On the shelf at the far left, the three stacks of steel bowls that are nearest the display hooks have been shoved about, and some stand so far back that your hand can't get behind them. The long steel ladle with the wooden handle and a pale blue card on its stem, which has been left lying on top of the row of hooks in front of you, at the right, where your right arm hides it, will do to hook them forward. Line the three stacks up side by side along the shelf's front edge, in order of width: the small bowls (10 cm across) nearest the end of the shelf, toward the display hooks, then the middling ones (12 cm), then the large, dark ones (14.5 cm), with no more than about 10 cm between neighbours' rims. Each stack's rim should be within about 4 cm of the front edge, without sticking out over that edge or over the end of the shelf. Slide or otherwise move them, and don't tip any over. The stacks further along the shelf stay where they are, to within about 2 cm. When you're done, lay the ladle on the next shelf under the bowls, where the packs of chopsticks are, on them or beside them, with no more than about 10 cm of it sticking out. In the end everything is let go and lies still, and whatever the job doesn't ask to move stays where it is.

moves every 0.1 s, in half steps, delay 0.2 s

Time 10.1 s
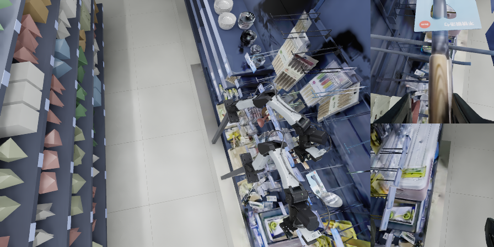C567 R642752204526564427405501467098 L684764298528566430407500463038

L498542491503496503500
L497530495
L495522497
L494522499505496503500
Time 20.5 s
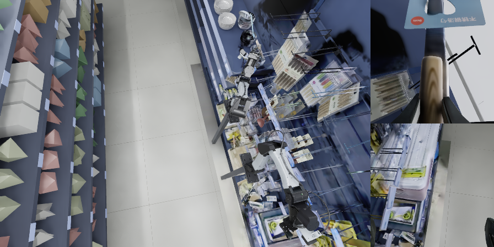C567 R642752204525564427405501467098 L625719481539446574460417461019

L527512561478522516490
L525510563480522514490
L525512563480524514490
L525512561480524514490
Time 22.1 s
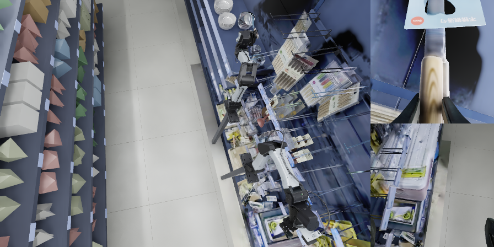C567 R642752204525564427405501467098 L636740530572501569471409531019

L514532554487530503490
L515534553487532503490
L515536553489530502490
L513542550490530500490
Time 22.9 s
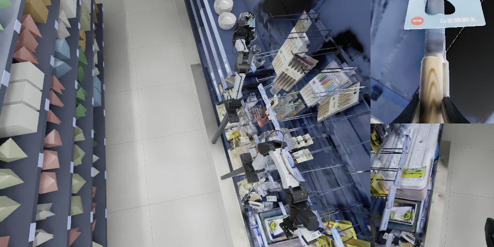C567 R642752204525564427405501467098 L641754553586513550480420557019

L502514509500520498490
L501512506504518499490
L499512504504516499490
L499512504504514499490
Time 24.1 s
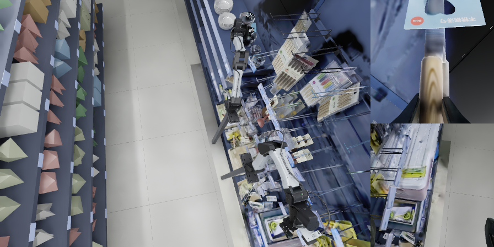C567 R642752204525564427405501467098 L643763561591516538484428567019

L494492492511510498490
L495496493511508498490
L497500495508506500490
L500500498506504499490
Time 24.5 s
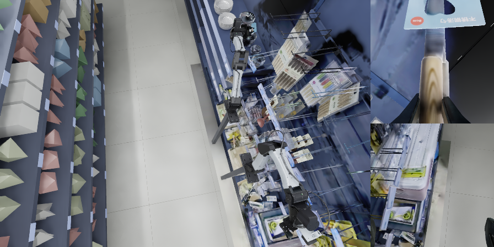C567 R642752204525564427405501467098 L642762560592515537486427567019

L502504500
L502504500
hold
hold
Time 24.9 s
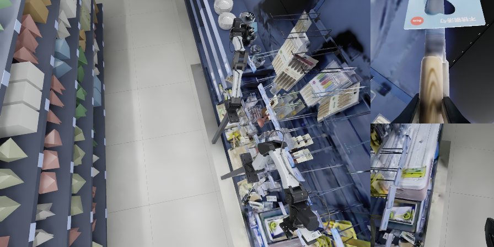C567 R642752204525564427405501467098 L642762560593514535487425565019

hold
hold
hold
hold
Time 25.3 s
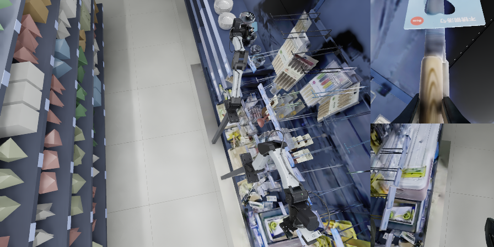C567 R642752204525564427405501467098 L642762560593513535487424564019

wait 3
L493524505498502500490
L485554511497504497490
L485558511497504497490
L482582514493504496490
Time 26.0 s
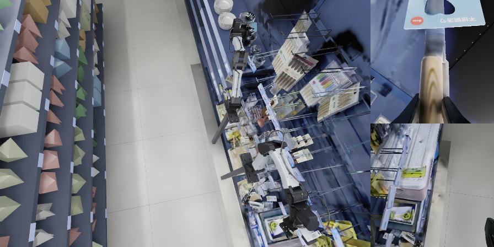C567 R642752204525564427405501467098 L642763560593513534487425565019

L483590513490506498490
L488568510495506497490
L482554506497504497490
L478532505
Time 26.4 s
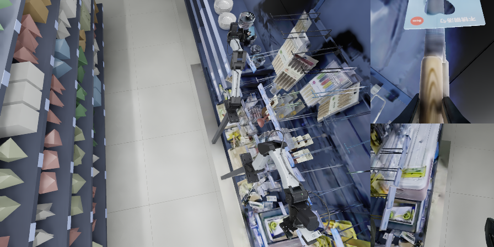C567 R642752204525564427405501467098 L640775562593514533487428568019

L467510501503502497490
L459506501501500496490
L453508500
L453508498497498497490
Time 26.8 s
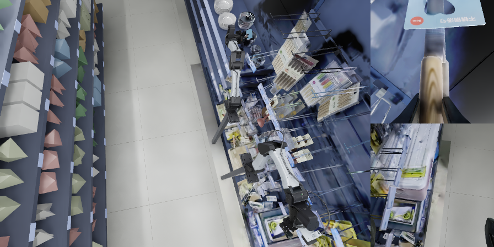C567 R642752204525564427405501467098 L635779563593513533486429569019

L456506496495498497490
L458506497495498497490
L455502498497496497490
L451498501496492499490
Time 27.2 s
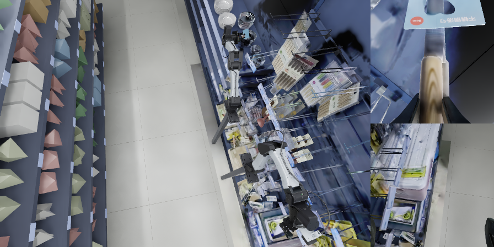C567 R642752204525564427405501467098 L629780563593512534484430569019

L441500505496490499490
L435494508498486500490
L419492513500482502490
L407494514500480502490
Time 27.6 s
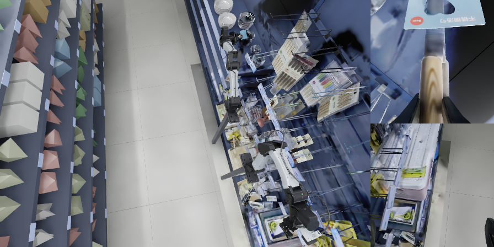C567 R642752204525564427405501467098 L624781563593512536482431570019

L415490514500480502490
L410492517502478502490
L410494519503478505490
L429494517503482505490
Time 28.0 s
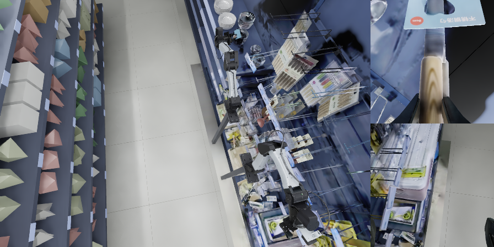C567 R642752204525564427405501467098 L612781564590512542477431568019

L441496517503484505490
L453496516503484505490
L465498517503486505490
L472498516503488505490
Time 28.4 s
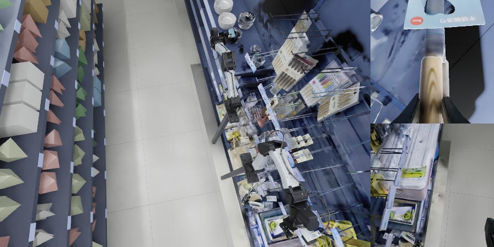C567 R642752204525564427405501467098 L602781566586512549472430566019

L490488516505492505490
L505478515507494506490
L514452511511496507490
L521428507515498507490
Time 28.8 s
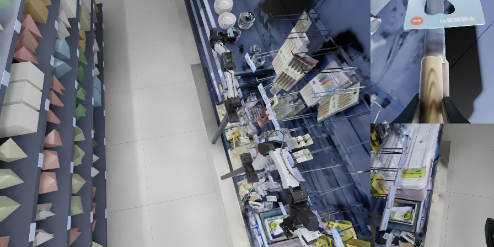C567 R642752204525564427405501467098 L600781566586512550472429565019

L524400501517498508490
L528376494519498508490
L538348470515502505490
L532360468515504505490
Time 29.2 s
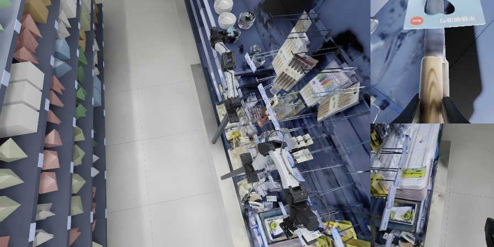C567 R642752204525564427405501467098 L601778567585512552472428564019

L535350453510508502490
L540380441497510497490
L549404429483516492490
L561416419474520490490
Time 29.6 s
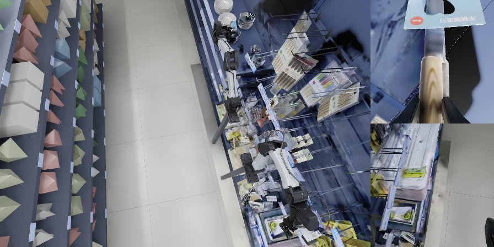C567 R642752204525564427405501467098 L605763564585511551473425561019

L569426413466522486490
L574434410464522488490
L576434408464520488490
L574436408463518490490
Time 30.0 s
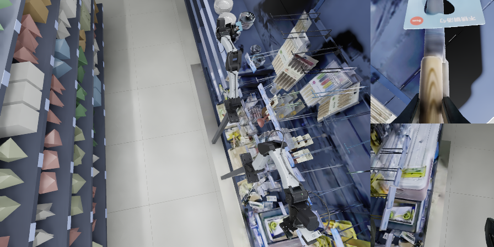C567 R642752204525564427405501467098 L612753554589514543475435572019

L574440406465518490490
L575444404465520490490
L575450404465520490490
L577458405465520492490
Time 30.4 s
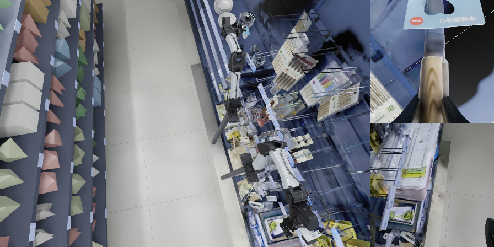C567 R642752204525564427405501467098 L623747545592517535479448582019

L579464403467520493490
L574466406467520493490
L554470424475516494490
L545482438475514494490
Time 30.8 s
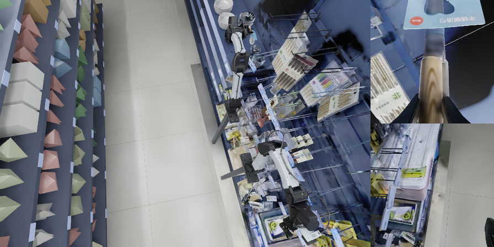C567 R642752204525564427405501467098 L634745534595520524485460590019

L539494447472512496490
L538498451472512496490
L535500455475512494490
L534500458477512495490
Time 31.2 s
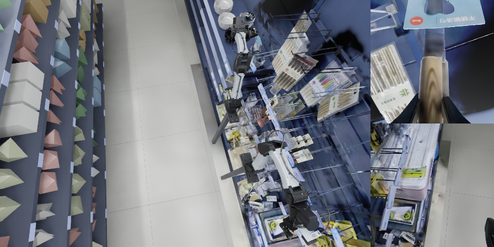C567 R642752204525564427405501467098 L639745530596521519489468594019

L526500465480510496490
L519502469480508496490
L516506473480508496490
L517508477480508496490
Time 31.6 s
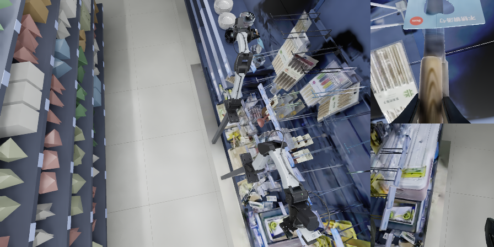C567 R642752204525564427405501467098 L643747527596523514492474596019

L519512478479508495490
L521516480479508495490
L516512483480506496490
L512510484482506496490
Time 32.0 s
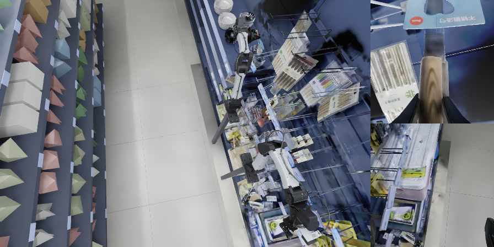C567 R642752204525564427405501467098 L644747526596523513493476597019

L509508486483506494490
L509508486483506494490
L509504486485504495490
L510502484485504495490
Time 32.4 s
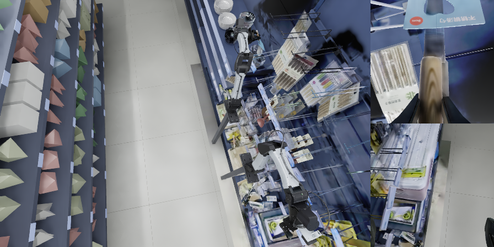C567 R642752204525564427405501467098 L644749525597523512494478597019

L509500486487504495490
L507500485489504495490
L505500489491504496490
L501500494493502496490
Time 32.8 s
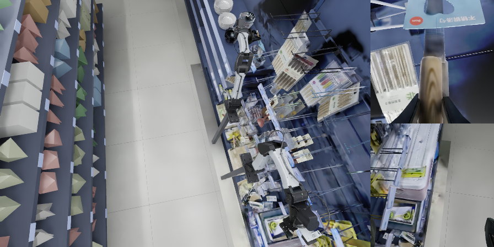C567 R642752204525564427405501467098 L645749525597523510494480598019

hold
hold
hold
hold
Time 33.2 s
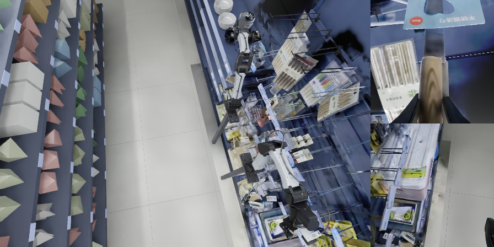C567 R642752204525564427405501467098 L646749523597522508495485599019

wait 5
L505524513496502501490
L512550527489502502490
L512558529487502501490
L514562522485502501490
L511550517489502502490
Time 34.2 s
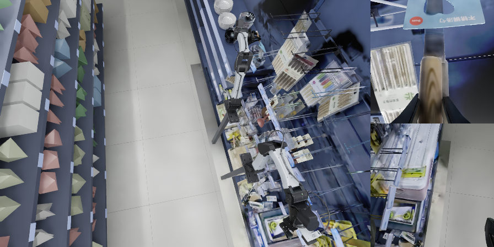C567 R642752204525564427405501467098 L646753526597522507496487599019

L507540516493502503490
L505540515493502503490
L495540513491498502490
L488538510489496502490
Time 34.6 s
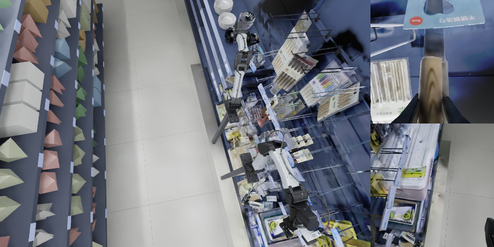C567 R642752204525564427405501467098 L648761530597522505497494600019

L474526508491494502490
L465520509491492502490
L465516509491492502490
L461510508492490500490
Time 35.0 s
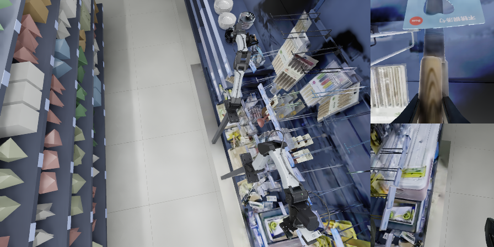C567 R642752204525564427405501467098 L647766531597523504496497600019

L464508504494492501490
L469508503494492501490
L471504502494494501490
L471506502495494503490
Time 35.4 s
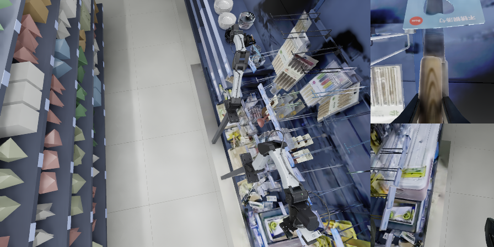C567 R642752204525564427405501467098 L643766533597523507493499600019

L469504503495492503490
L469504503498492502490
L468504505498492502490
L472504504499494504490
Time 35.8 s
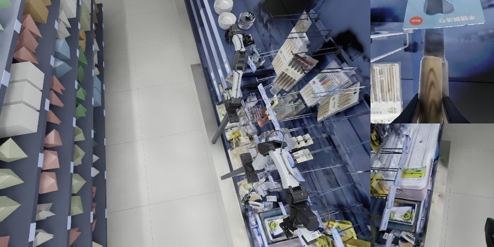C567 R642752204525564427405501467098 L640766533597522509491502600019

L477502503499494504490
L481502502499494504490
L484504500499496504490
L484504500499496506490
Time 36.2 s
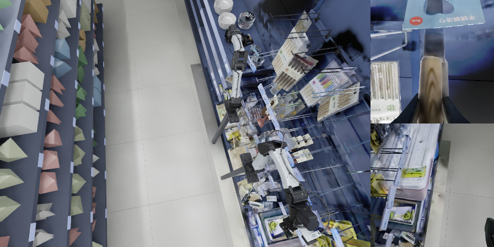C567 R642752204525564427405501467098 L639766533597522509490502599019

L484504500499496506490
L485504501499496504490
L489506502
L496506501
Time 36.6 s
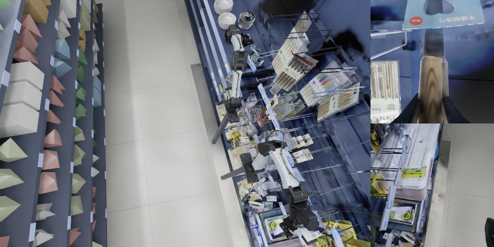C567 R642752204525564427405501467098 L638766533597522510489502599019

L500506500
L500506500
L500506500
L500504500
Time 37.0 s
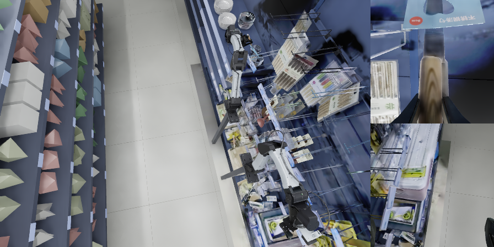C567 R642752204525564427405501467098 L637766533597522511489502599019

hold
hold
hold
hold
